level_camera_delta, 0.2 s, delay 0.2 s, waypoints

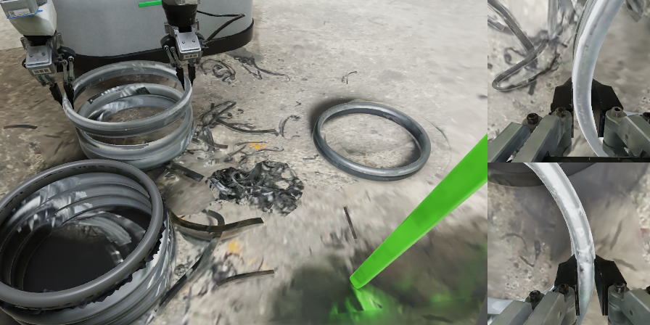R -362 421 617, 3 100 -4, -94 1 -33, 14. L -122 421 703, -1 100 1, -94 -1 -34, 14. Camera 530, 1 68 73, 100 -2 0

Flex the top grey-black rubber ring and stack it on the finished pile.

R466484485497499504486 L538485510500500495486
